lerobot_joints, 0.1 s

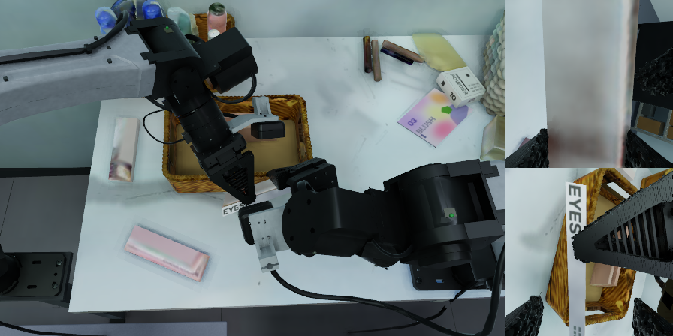R joints 93 80 66 -43 32 -31, 74 -54 194, 51 48 -72, 72 22 66, 62. L joints -59 112 93 -63 50 0, 92 -4 158, -61 -46 -64, -61 -25 75, 49. Camera -120 5 716, 41 -4 -91, -2 -100 3
{"right_j1.pos": 92.8, "right_j2.pos": 79.7, "right_j3.pos": 65.5, "right_j4.pos": -43.1, "right_j5.pos": 32.4, "right_j6.pos": -31.1, "right_grip.pos": 66, "left_j1.pos": -59.0, "left_j2.pos": 111.9, "left_j3.pos": 92.6, "left_j4.pos": -62.6, "left_j5.pos": 49.5, "left_j6.pos": -0.4, "left_grip.pos": 52}

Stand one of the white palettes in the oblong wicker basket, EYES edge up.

{"right_j1.pos": 89.5, "right_j2.pos": 79.6, "right_j3.pos": 60.7, "right_j4.pos": -37.7, "right_j5.pos": 28.7, "right_j6.pos": -34.9, "right_grip.pos": 66, "left_j1.pos": -59.0, "left_j2.pos": 111.9, "left_j3.pos": 92.6, "left_j4.pos": -62.6, "left_j5.pos": 49.5, "left_j6.pos": -0.5, "left_grip.pos": 45}
